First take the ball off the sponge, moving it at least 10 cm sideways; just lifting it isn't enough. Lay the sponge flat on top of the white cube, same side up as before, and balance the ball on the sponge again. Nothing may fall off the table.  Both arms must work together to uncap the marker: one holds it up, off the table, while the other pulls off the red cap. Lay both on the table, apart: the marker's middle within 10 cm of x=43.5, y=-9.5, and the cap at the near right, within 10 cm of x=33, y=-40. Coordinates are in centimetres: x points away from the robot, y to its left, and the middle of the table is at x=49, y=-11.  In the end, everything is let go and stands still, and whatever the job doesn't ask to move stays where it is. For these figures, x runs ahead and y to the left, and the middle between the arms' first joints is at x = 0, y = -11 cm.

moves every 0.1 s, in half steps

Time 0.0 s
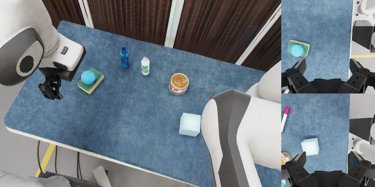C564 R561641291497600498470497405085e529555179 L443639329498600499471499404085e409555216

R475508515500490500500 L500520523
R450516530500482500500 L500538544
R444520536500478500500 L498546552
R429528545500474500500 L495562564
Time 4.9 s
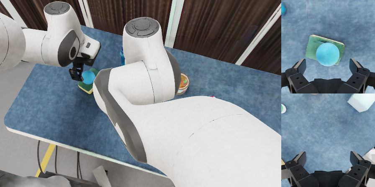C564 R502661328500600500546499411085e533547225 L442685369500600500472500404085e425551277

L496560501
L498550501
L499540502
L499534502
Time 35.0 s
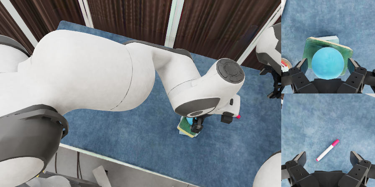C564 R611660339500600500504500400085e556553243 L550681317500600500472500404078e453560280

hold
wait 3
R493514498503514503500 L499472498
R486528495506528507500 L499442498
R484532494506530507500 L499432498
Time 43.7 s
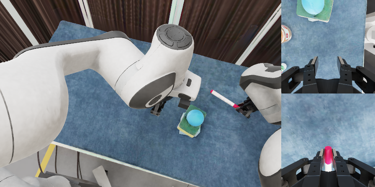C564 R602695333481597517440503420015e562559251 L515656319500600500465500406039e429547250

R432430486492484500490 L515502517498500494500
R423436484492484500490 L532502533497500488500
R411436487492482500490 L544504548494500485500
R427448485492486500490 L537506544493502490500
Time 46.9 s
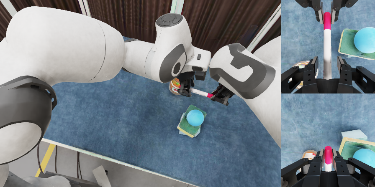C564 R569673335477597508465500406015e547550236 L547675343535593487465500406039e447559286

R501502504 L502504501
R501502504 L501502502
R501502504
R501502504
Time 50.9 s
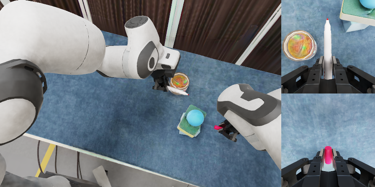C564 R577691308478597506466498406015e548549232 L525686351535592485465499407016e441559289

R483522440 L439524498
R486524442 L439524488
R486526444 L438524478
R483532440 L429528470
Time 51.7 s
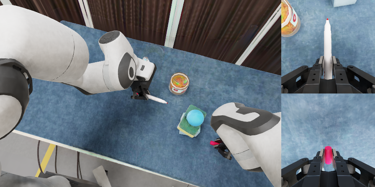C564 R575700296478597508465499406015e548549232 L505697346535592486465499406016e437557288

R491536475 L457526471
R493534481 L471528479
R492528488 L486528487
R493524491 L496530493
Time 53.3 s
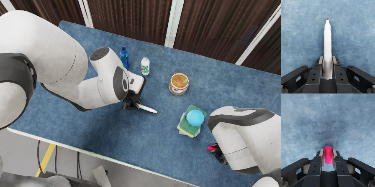C564 R574707293478597507465499406015e551551238 L497708340535593486464500407016e436560292

R496504501 L514508506
R498504501 L512508507
L510506507
L508504508
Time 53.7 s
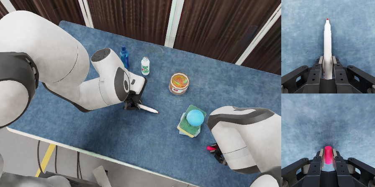C564 R573708293477597508465500406015e551551239 L498708341535593487465500406016e436560293

L506500507
L503500503
hold
hold
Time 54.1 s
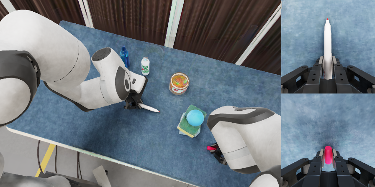C564 R573708293477597508465500406015e551551239 L499709341535593487465500406016e437561294

hold
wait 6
R500498500500500500519 L498498499498500501519
R500498500500500500519 L498498499498500501519
R500498500500500500519 L498498499498500501518
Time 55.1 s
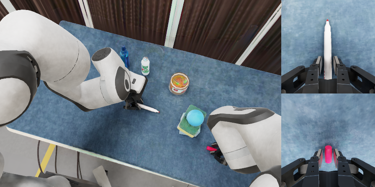C564 R573708293477597508465500406028e551551239 L499709341535593487465500406029e437561294

R500498500500500500511 L498498499498500501510
hold
hold
hold
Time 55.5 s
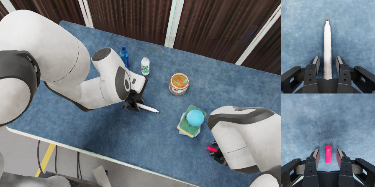C564 R573708293477597508465500406034e551551239 L499709341536593487465500406034e437561294

hold
hold
hold
hold
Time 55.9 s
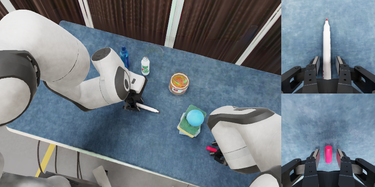C564 R574708293477597508465500406034e551551239 L498709341536592486465499406034e436561293

hold
R500464500 L500462500
R500428500 L502428499
R498386499 L500386500
R493354491 L498358499
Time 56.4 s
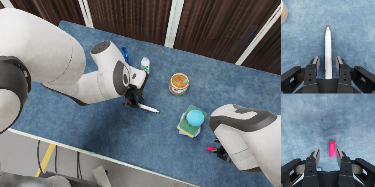C564 R574700295478597507467500406034e548549231 L500700342536592485465498406034e435557287

R491342484 L493350496
R493344475 L490352493
R493390469 L484402488
R493438469 L484448488
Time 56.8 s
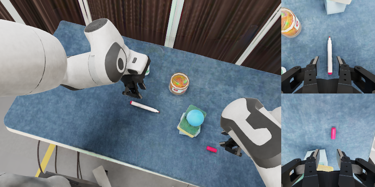C564 R574679297478597510467502406034e538547212 L500678343536592486465500406034e432550271

R493478469496504501500 L484490486
R496502470494504502500 L486510487
R498508471492504502500 L491516490
R499506475492504502500 L495512495
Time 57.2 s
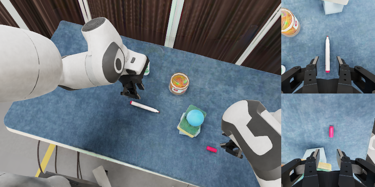C564 R573678295477597510466501406034e536547208 L499678341536592486465499406034e431549268

R501502481494502502500 L498508499
R501500489 L499506502
R499498496 L501504504
L501502504
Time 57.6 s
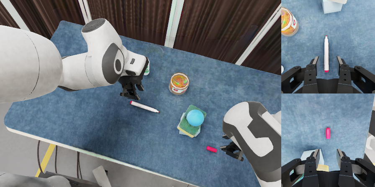C564 R574678293477597508465499406034e536547208 L498678341535592485465499406034e431549268

L501502504
L501502504
hold
hold
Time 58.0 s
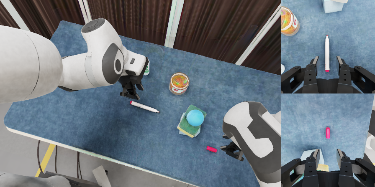C564 R574678293477597508465499406034e536547208 L498678341535593486465499406034e431549268

hold
hold
hold
hold
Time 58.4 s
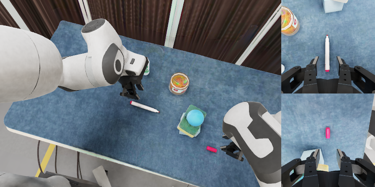C564 R573678293477597508465499406034e536547208 L498678341535593486466499406034e431549268

hold
hold
hold
hold
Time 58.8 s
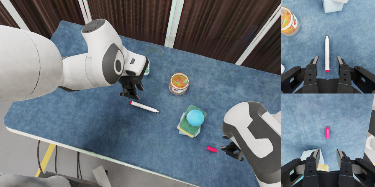C564 R573678293477597508465499406034e536547208 L498678341535593486465499406034e432549268

hold
hold
hold
hold
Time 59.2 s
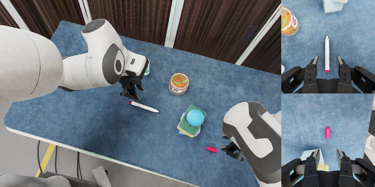C564 R573678293477597508465499406034e536547208 L498678341535593486465499406034e432549268

done
